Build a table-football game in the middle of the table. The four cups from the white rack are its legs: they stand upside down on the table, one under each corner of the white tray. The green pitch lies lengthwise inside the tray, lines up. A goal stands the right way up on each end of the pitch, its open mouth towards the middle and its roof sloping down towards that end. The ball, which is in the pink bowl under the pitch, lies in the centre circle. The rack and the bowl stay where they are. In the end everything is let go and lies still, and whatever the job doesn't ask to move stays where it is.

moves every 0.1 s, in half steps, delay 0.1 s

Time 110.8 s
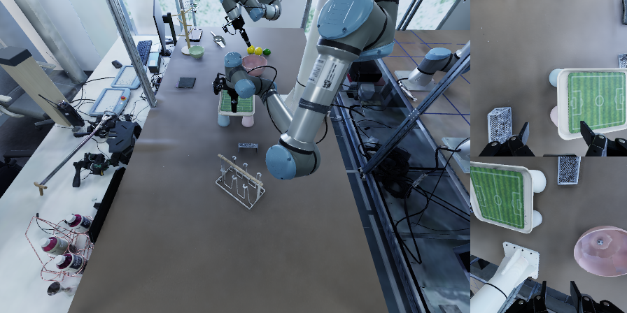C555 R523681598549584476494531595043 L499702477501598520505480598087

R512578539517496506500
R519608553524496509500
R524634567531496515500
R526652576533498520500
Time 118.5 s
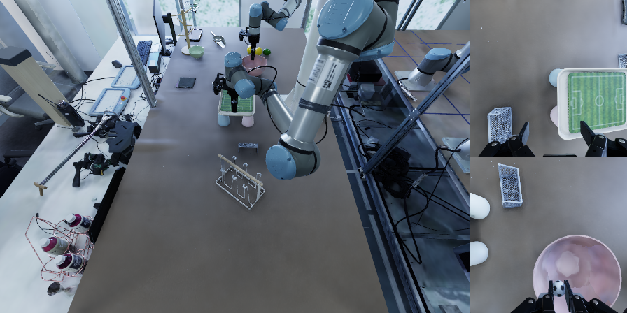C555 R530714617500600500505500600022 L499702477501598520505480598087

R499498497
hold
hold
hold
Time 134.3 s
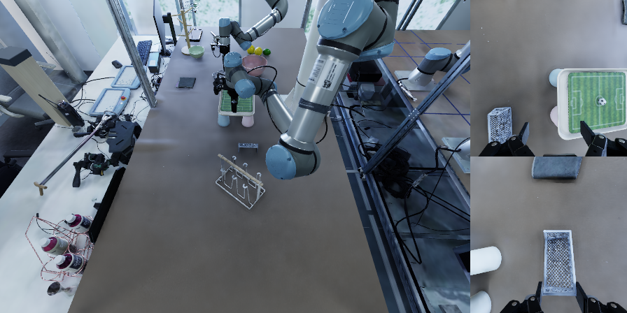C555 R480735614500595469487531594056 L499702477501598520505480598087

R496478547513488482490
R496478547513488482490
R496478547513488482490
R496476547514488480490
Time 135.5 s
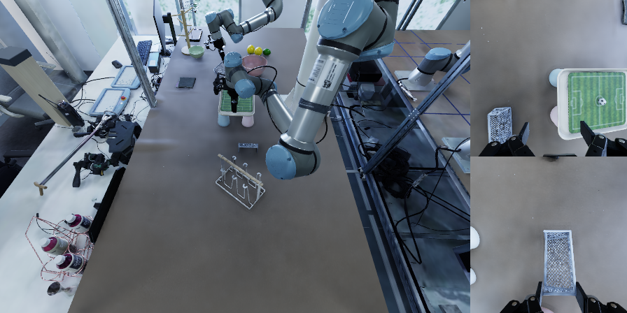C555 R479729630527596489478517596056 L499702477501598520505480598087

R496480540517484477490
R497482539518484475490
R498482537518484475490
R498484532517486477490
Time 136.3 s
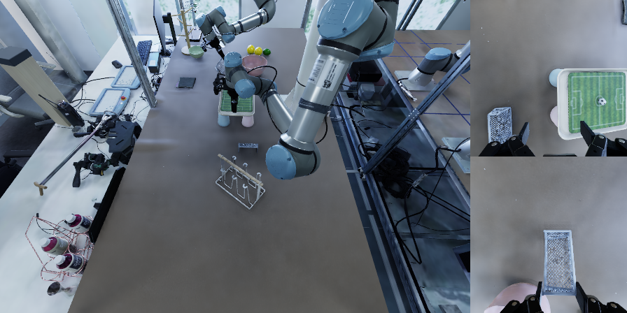C555 R478725639548587510467508594056 L499702477501598520505480598087

R502488514526478464490
R502488514525478465490
R503488512523480466490
R503490512521480470490
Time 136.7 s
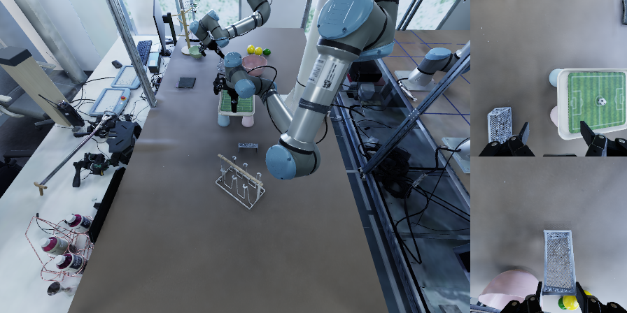C555 R478724641558578523459503591056 L499702477501598520505480598087

R501490512523480466490
R501490512523478466490
R499492511522480468490
R500492509521482470490
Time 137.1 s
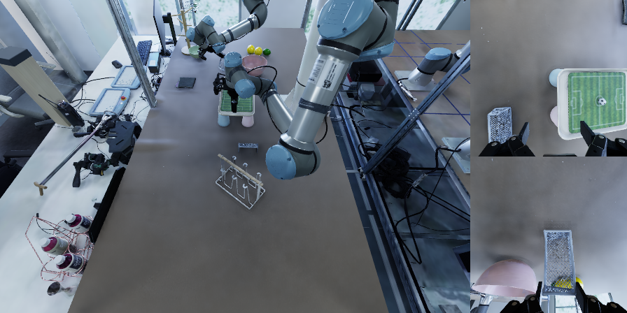C555 R478723643566566536451501587056 L499702477501598520505480598087

R500492509519482474490
R501492507518484475490
R501494507517484477490
R500494504514488480490
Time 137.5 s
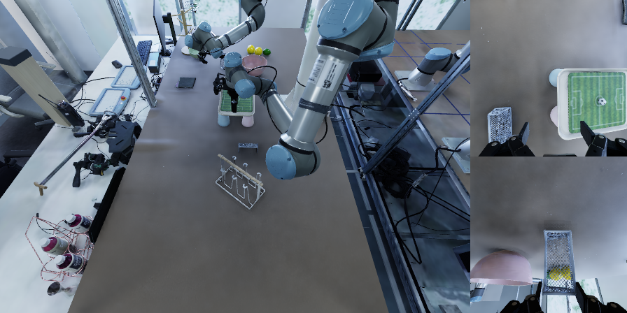C555 R478722644570555546445499584056 L499702477501598520505480598087

R500494504512490484490
R499494506511490485490
R499494506510490485490
R499496506510490485490
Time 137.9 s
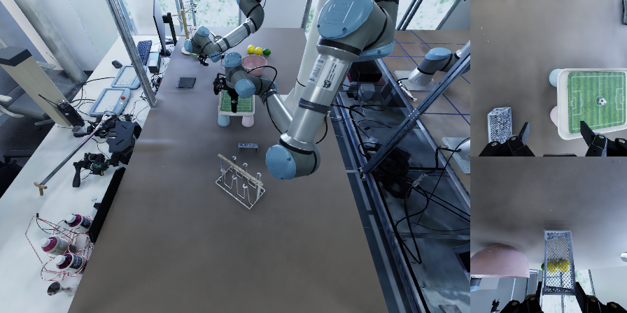C555 R478722645571547552441499581056 L499702477501598520505480598087

R499496506510490485490
R499496506511492485490
R499494506510492487490
R500496504507494490490
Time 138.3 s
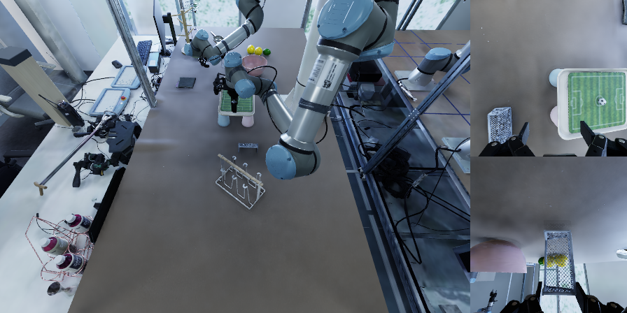C555 R478721646572540557438499579056 L499702477501598520505480598087

R501496503505496494490
hold
hold
hold
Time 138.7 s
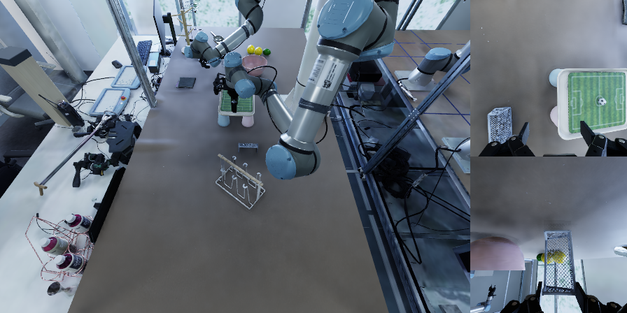C555 R478721647572537559437499578056 L499702477501598520505480598087

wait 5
R496512498
R495524496498500504490
R495524496
R497526496
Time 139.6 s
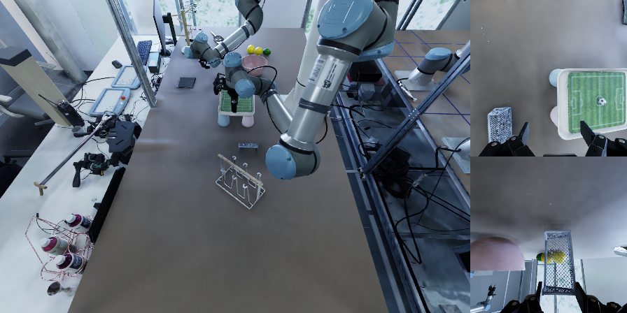C555 R478722646572538559437499577056 L499702477501598520505480598087

R498524499
R498520499
R500516500
R500510500500500500520
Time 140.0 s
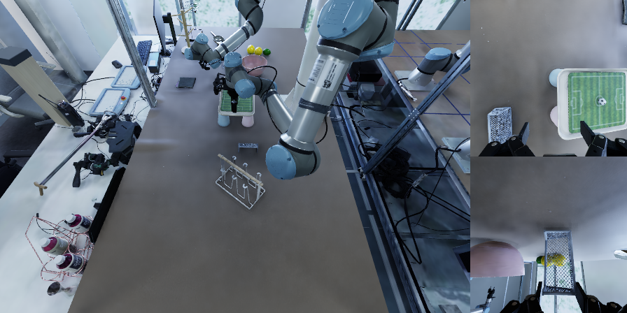C555 R478725646571538559437499577056 L499702477501598520505480598087

R500506500500500500520
R500504500500500500520
R500502500500500500520
R500502500500500500519
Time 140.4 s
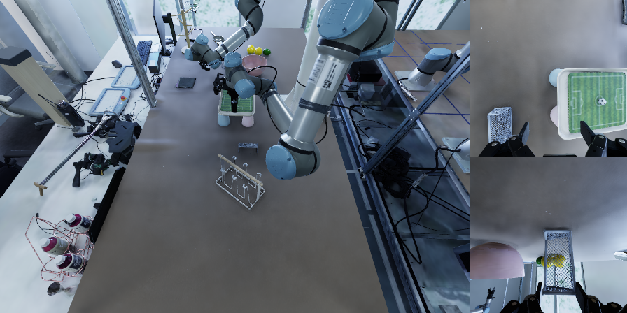C555 R478725646571538559437499577072 L499702477501598520505480598087

hold
hold
hold
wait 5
R503496504490500513513
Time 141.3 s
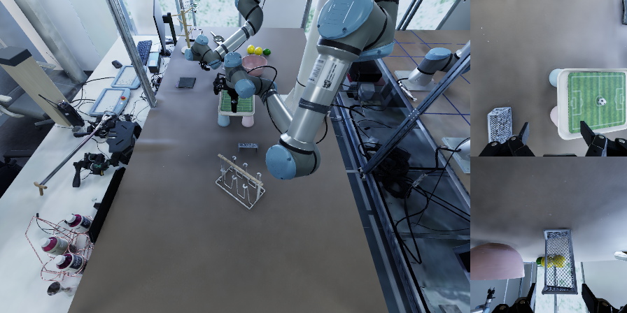C555 R478726646571538559437499577075 L499702477501598520505480598087

R508492506479500526513
R512490512469502536513
R516486518463502545513
R517484519462502548505
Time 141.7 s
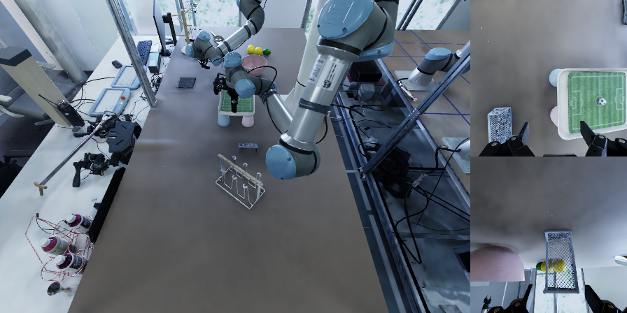C555 R478725646566551555437499577088 L499702477501598520505480598087

R518486517460500552500
R516486517458500551500
R515486516458500551500
R515486516458500551500
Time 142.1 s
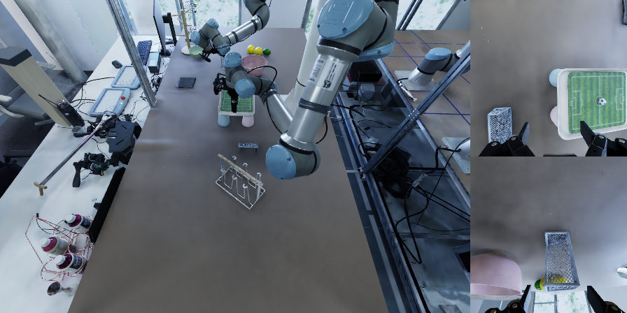C555 R480724648553572544437499577088 L499702477501598520505480598087

R513486515458500551500
R514488513457500553500
R512488512457500553500
R512488512457500553500
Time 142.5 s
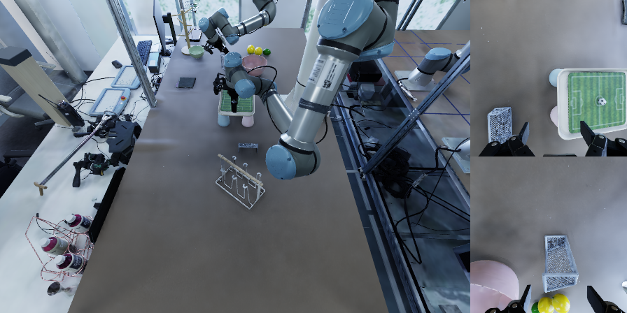C555 R482723649536588530437499577088 L499702477501598520505480598087

R513486510458502551500
R511486510456502550500
R511486510458500551500
R509488509466500539500
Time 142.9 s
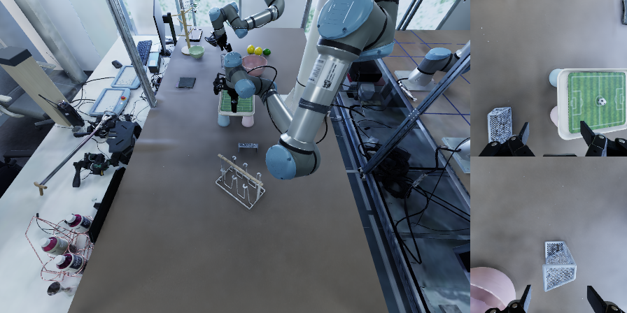C555 R483723650516598514437499578088 L499702477501598520505480598087

R507488508468500540500
R507488508466500539500
R507488508463500545500
R507488508460500547500
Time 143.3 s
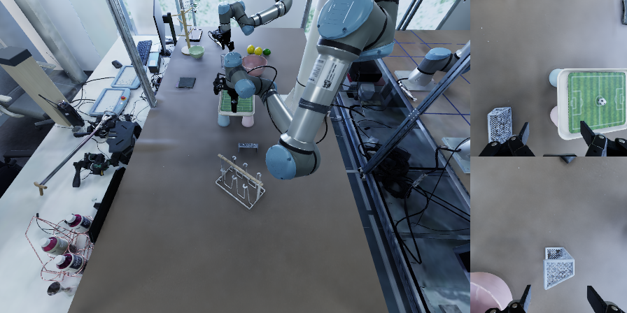C555 R484722651499600499437500578088 L499702477501598520505480598087

R507486508459500549500
R507486508458500551500
R508488506458500551500
R508488506458500551500
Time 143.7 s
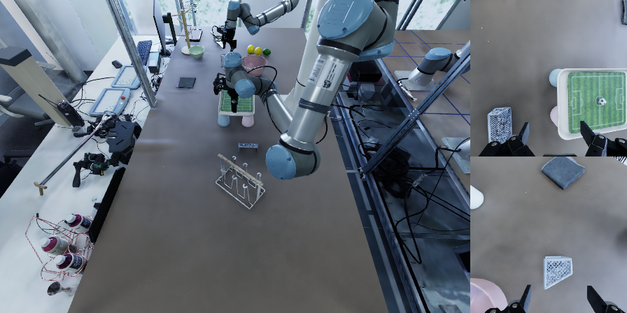C555 R484721651480597485437500578088 L499702477501598520505480598087

R508488506458500551500
R508488506456500550500
R506488505456500550500
R506486505456500550500
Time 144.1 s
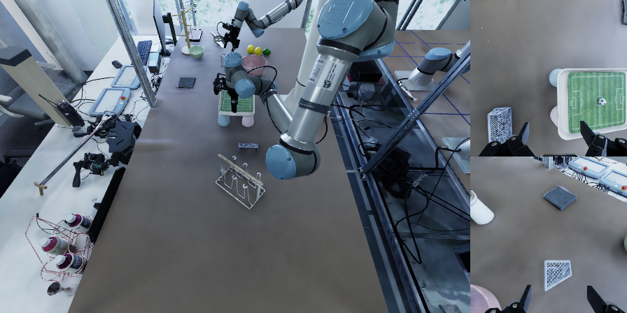C555 R484720651461586468437500577088 L499702477501598520505480598087

R504490506466502539500
R504492506476502526500
R504494506486502516500
R504498506494502508500
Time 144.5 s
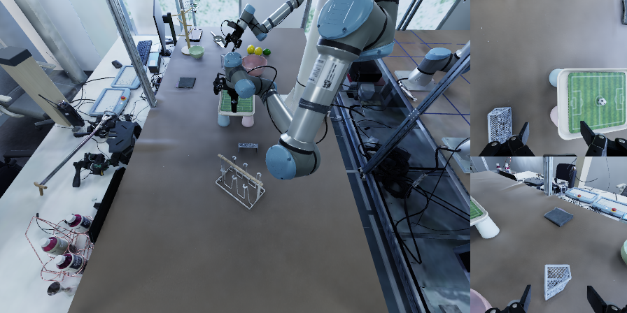C555 R484718651446572456437500578088 L499702477501598520505480598087

R502500505
R502500505
R502500505
R501500503
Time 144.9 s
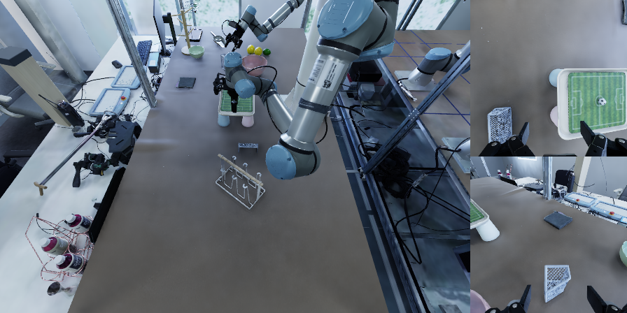C555 R485718651445570455437500578088 L499702477501598520505480598087

R501500503
hold
hold
hold
hold
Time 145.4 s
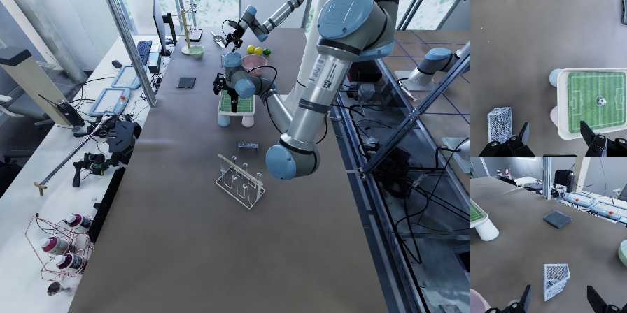C555 R485718652445571456438500578088 L499702477501598520505480598087

R492508494500498500481
R485516489500496500481
R481522484500496500481
R475528482
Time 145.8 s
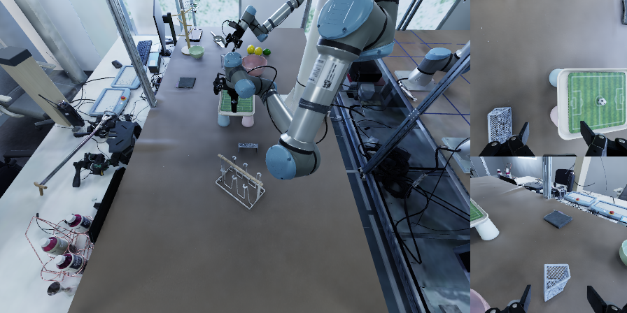C555 R484719651445571455437500578078 L499702477501598520505480598087

R474532479500496500491
R475532477
R475534477
R474534476
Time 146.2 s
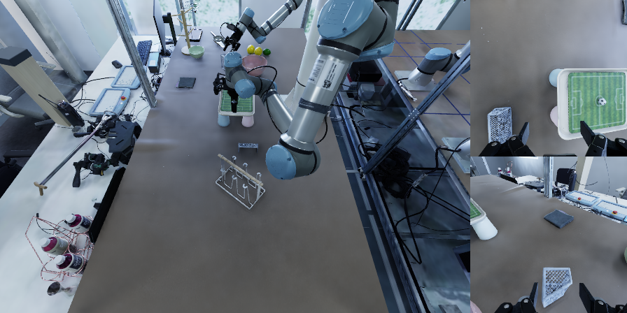C555 R481723649446571455436500577069 L499702477501598520505480598087

R475534477
R480526482498498499460
R486518487498498499460
R493510492498500499460
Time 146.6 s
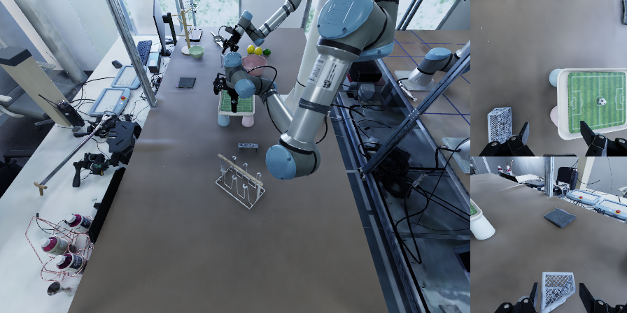C555 R478726647446571454435500576069 L499702477501598520505480598087

R496506494
R497502496500500500460
R499502497500500500460
R501502498500500500460
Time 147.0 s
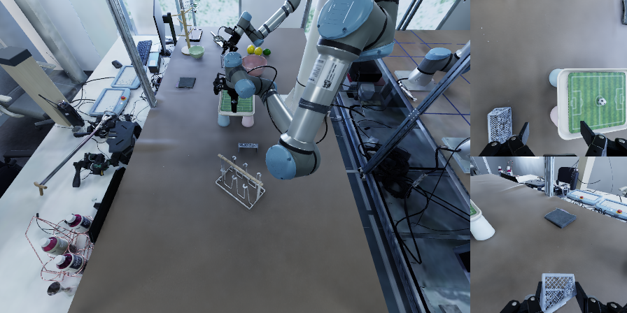C555 R478727646446571454435501576056 L499702477501598520505480598087

R501502498500500500460
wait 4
R502496501
R502490501
R504472486505506485490
R506456474509512471490
R508436464515516459490
